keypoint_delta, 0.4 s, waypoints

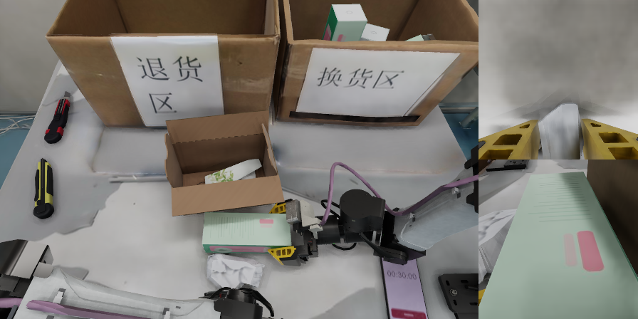R 72 592 189, -96 29 2, 3 1 100, 69. L -20 611 62, -5 94 35, -99 -1 -11, 28. Camera 631, 0 85 53, 100 0 0

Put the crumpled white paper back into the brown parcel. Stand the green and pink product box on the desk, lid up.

R511471503509508492497505479 L501498500510500501490500498
